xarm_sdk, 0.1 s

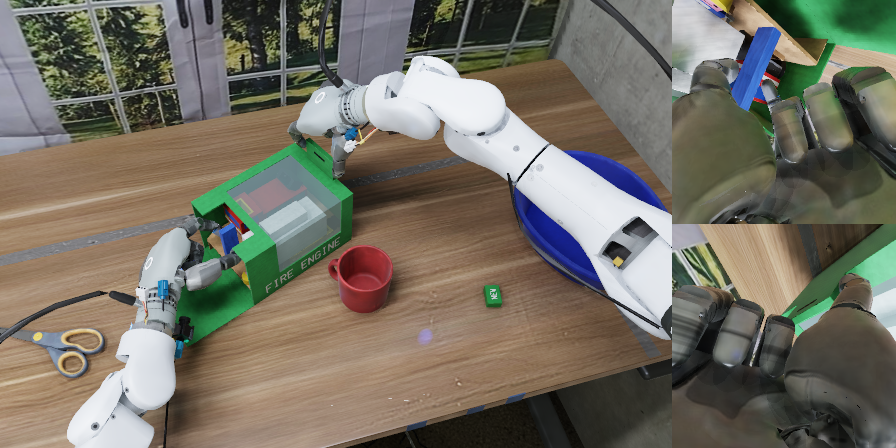R 697 -112 156, 22 -24 -95, -91 -41 -10, 66, tips -65 -125 235, -64 -208 236, -23 -143 136, -2 -144 133, 17 -151 126. L 624 74 79, 32 -73 -61, 91 41 -1, 30, tips -77 144 219, -78 183 220, -45 148 126, -24 150 123, -4 157 116. Camera 39 67 852, 59 -17 -79, -28 -96 0
right.set_servo_cartesian([697.1, -111.6, 155.9, -173.7, -17.7, -67.5])
right.set_gripper_position(600)
right.move_thumb(-64.5, -124.9, 235.1)
right.move_index(-63.7, -207.6, 235.8)
right.move_middle(-23.1, -142.5, 136.2)
right.move_ring(-2.1, -144.0, 133.0)
right.move_little(17.2, -150.7, 125.6)
left.set_servo_cartesian([623.6, 74.4, 78.8, -179.3, 52.4, 114.7])
left.set_gripper_position(264)
left.move_thumb(-77.3, 144.0, 218.7)
left.move_index(-78.2, 182.7, 220.3)
left.move_middle(-45.0, 148.2, 125.8)
left.move_ring(-23.9, 150.2, 123.2)
left.move_little(-4.4, 157.1, 116.0)

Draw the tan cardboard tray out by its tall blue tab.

right.set_servo_cartesian([696.9, -111.4, 156.0, -173.7, -17.6, -67.4])
right.set_gripper_position(200)
right.move_thumb(-64.5, -124.8, 235.1)
right.move_index(-63.4, -206.8, 235.9)
left.set_servo_cartesian([623.4, 73.4, 77.7, -178.7, 52.2, 115.1])
left.set_gripper_position(0)
left.move_thumb(-72.3, 153.6, 214.8)
left.move_index(-73.0, 170.1, 216.2)
left.move_ring(-23.9, 150.3, 123.1)
